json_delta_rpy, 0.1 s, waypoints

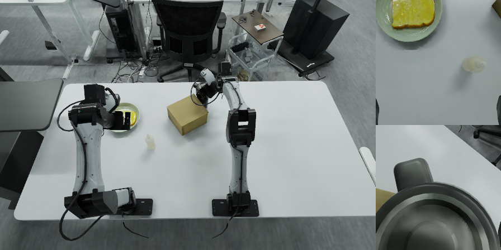R 575 -105 138, 46 52 -72, 75 -66 1, 97. L 265 260 291, 46 1 -89, 1 -100 -1, 98. Camera -176 -33 984, 53 1 -85, 1 -100 -1

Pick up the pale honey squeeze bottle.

{"right": {"position": {"x": -29.2, "y": -21.5, "z": 35.4}, "rotation": {"roll": -0.3, "pitch": 1.2, "yaw": -0.1}, "grip": 1.00}, "left": {"position": {"x": -5.1, "y": -20.1, "z": -20.7}, "rotation": {"roll": 0.4, "pitch": -5.6, "yaw": 5.4}}}
